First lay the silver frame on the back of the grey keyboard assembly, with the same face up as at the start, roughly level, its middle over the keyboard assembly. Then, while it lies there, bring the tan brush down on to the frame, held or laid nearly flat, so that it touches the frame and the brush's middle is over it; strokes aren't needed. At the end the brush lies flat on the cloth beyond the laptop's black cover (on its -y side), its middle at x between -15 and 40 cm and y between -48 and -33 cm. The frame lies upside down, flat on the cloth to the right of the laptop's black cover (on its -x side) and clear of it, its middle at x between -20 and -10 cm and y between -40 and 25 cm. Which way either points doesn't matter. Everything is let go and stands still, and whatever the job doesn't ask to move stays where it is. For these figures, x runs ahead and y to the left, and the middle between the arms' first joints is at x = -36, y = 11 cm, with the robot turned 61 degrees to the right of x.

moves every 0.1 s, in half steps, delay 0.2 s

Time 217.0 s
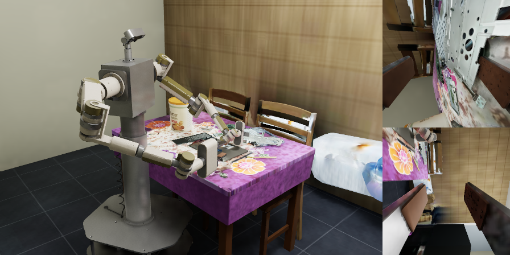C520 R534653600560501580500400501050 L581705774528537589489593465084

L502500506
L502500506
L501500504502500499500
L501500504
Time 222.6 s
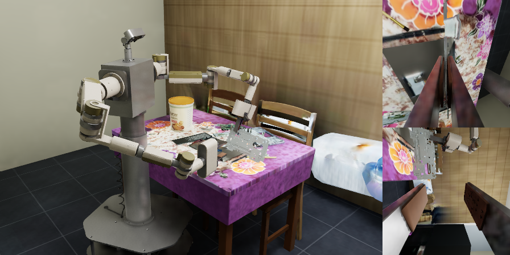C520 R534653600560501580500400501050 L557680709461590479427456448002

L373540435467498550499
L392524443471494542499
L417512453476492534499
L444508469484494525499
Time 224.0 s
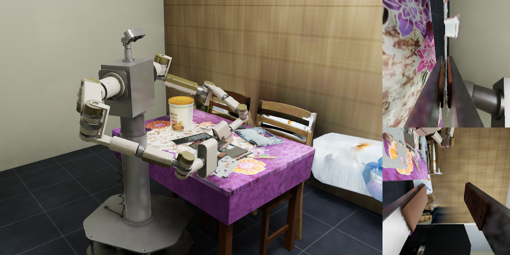C520 R534653600560501580500400501050 L517696685426542448467409473003

L499508498
hold
hold
hold
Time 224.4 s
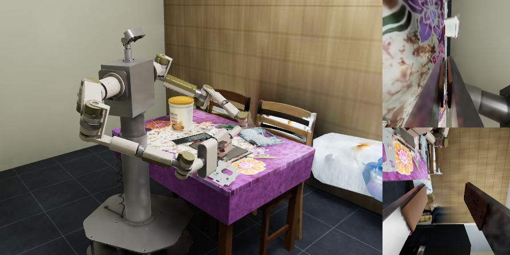C520 R534653600560501580500400501050 L517705684428542446468410472003

L500500500500500500540
L498500501499500498540
L497502499499500498540
L495502498499500498540
L495504498499500498528
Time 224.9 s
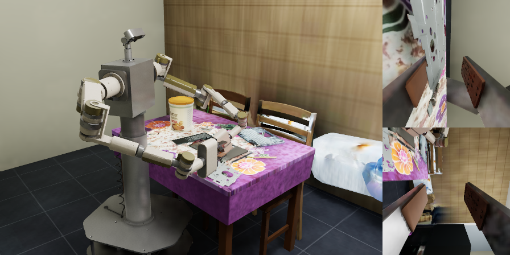C520 R534653600560501580500400501050 L516705684427543446467410472056

L496504499499500498508
L497502499
L496502499499502496500
L494506496509502484500
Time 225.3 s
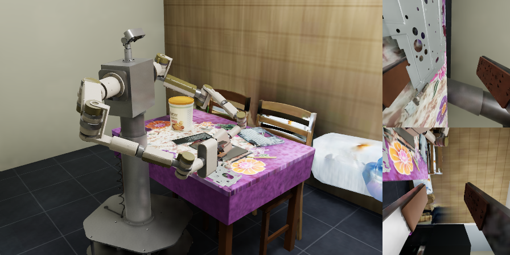C520 R534653600560501580500400501050 L516705683428543446466410473083

L494508494520500474500
L495506498523500468500
L496508501523500468500
L501510504521502469500
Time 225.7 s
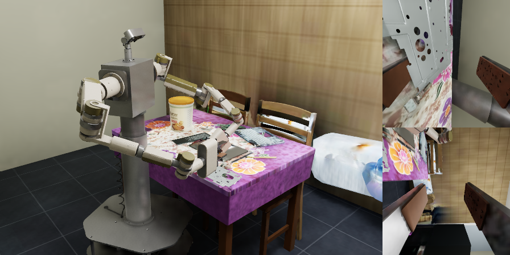C520 R534653600560501580500400501050 L515707682437561452452421462083

L504510505521502469500
L510512509523500468500
L515512512523502468500
L512494509516502475500
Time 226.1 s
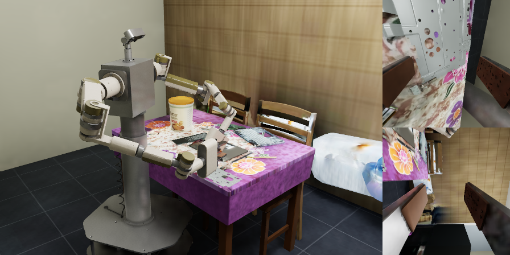C520 R534653600560501580500400501050 L516710683451579463438439451083

L508478505512500481500
L508482505510500486500
L504478501505502492500
L502474499504500494500
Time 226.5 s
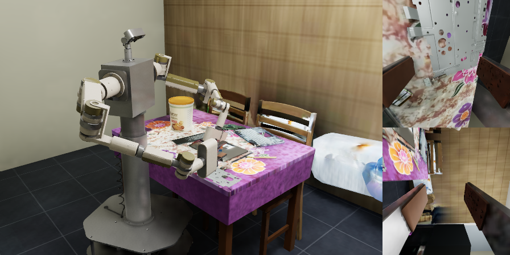C520 R534653600560501580500400501050 L519708685467591475428459444083

L502472499502500495500
L503472501502500495500
L503472501504500494500
L503480501
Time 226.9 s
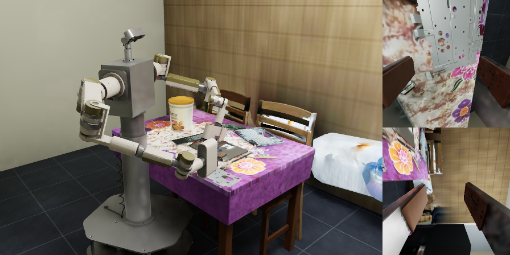C520 R534653600560501580500400501050 L520702686471593478426463443083

L501478497
L500474500
L500472500
L500472500
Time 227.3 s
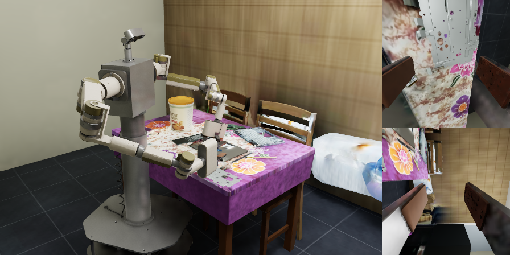C520 R534653600560501580500400501050 L520697686472594480425465443083

L500472500
L502474499
L502486499
hold
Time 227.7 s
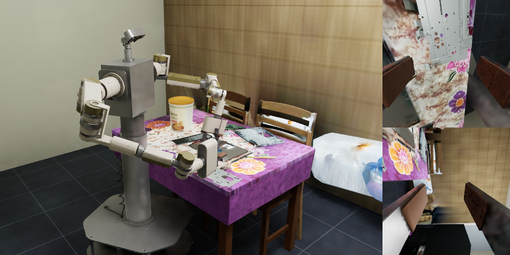C520 R534653600560501580500400501050 L520691685472594480425465443083

hold
hold
hold
hold
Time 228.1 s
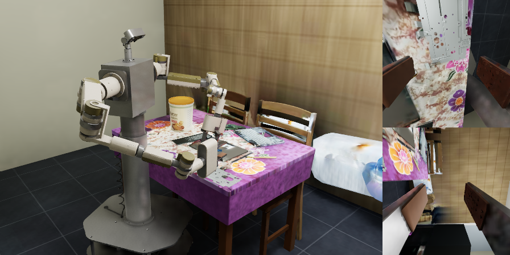C520 R534653600560501580500400501050 L520691685472594480425465443083

hold
hold
hold
hold
